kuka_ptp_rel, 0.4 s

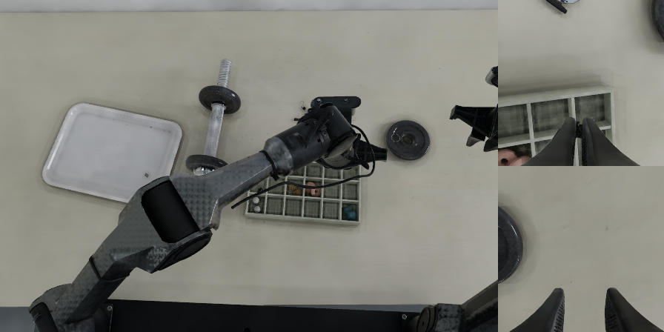R joints -20 108 -78 2 62 -2, 347 -423 107, 3 -1 -100, -33 -94 0, 26. L joints -57 136 -121 1 60 -48, 313 -161 89, 19 -27 -94, -17 -96 25, 5. Camera 0 2 855, 36 2 -93, 3 -100 -1

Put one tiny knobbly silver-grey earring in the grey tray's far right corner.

R: GRIP(25.2)
L: PTP_REL {A1 -1.00, A2 4.25, A3 -0.70, A4 0.43, A5 -3.78, A6 -3.21}
L: GRIP(0.0)
